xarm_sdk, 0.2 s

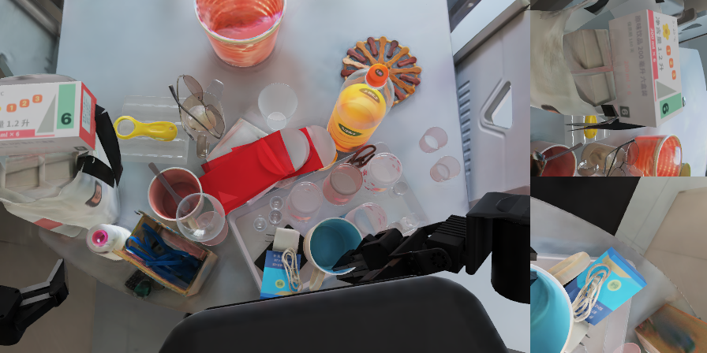R 169 -120 87, -4 60 -80, 92 34 20, 9. L 250 337 258, 77 -20 -60, -25 -97 0, 107. Camera 159 20 898, 23 -3 -97, -14 -99 0
right.set_servo_cartesian([169.2, -119.9, 87.2, 165.6, -34.6, 118.4])
right.set_gripper_position(70)
left.set_servo_cartesian([249.9, 336.9, 257.6, 179.6, -53.2, -14.1])
left.set_gripper_position(850)

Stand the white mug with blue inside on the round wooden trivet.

right.set_servo_cartesian([173.7, -118.2, 101.0, 165.0, -34.4, 119.6])
right.set_gripper_position(0)
